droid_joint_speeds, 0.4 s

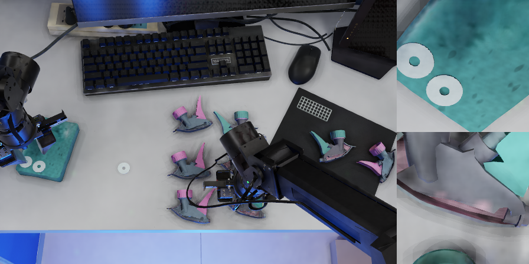R joints 30 91 53 -40 5 27, 269 -168 26, 18 3 -98, 3 -100 -2, 44. L joints -12 101 81 -67 0 -41, 324 237 89, -1 0 -100, 49 -87 0, 32. Camera -8 -12 870, 43 -8 -90, -3 -100 7

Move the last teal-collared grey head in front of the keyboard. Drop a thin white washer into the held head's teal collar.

[0.02, -0.17, 0.27, -0.45, 0.01, 0.01, 0.49, 0.00, 0.00, 0.00, 0.00, 0.00, 0.00, 0.64]
